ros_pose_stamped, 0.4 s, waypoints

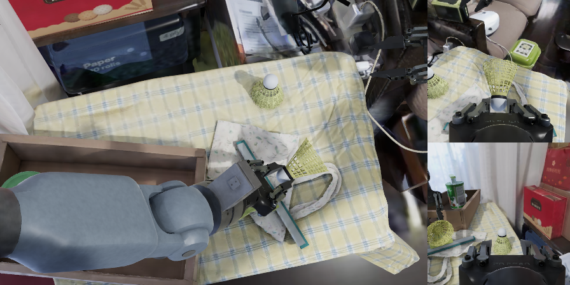R 537 -298 160, 23 90 -36, 97 -26 -3, 49. L 387 -106 104, 25 -66 -71, -94 -34 -2, 27. Camera 172 68 1098, 29 -6 -96, -22 -98 0
right_pose: {position: {x: 0.5372, y: -0.2979, z: 0.1599}, orientation: {x: -0.659, y: -0.494, z: -0.442, w: 0.355}}
right_gripper: {position: 0.0488}
left_pose: {position: {x: 0.3867, y: -0.1061, z: 0.1038}, orientation: {x: 0.755, y: -0.534, z: 0.315, w: 0.211}}
left_gripper: {position: 0.0267}

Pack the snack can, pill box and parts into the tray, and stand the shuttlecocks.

right_pose: {position: {x: 0.5371, y: -0.2979, z: 0.1599}, orientation: {x: -0.659, y: -0.494, z: -0.442, w: 0.355}}
right_gripper: {position: 0.0498}
left_pose: {position: {x: 0.4116, y: -0.0960, z: 0.1287}, orientation: {x: 0.606, y: -0.690, z: 0.375, w: 0.126}}
left_gripper: {position: 0.0161}
